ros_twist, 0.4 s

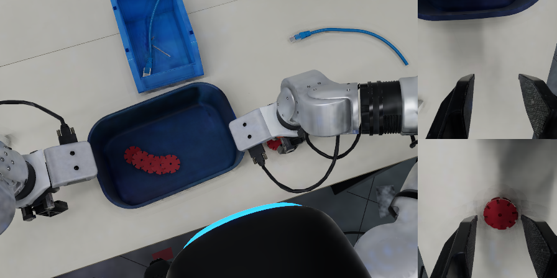R 233 -152 28, -2 5 -100, 100 2 -2, 41. L 242 200 100, -1 -13 -99, -100 -1 1, 41. Camera 75 26 693, 28 -10 -96, -32 -95 0

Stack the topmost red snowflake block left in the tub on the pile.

right_twist: {linear: {x: -0.005, y: -0.086, z: 0.051}, angular: {x: 0.03, y: -0.02, z: -0.26}}
right_gripper: {position: 0.040}
left_twist: {linear: {x: 0.007, y: -0.099, z: 0.007}, angular: {x: 0.00, y: 0.00, z: -0.12}}
left_gripper: {position: 0.045}
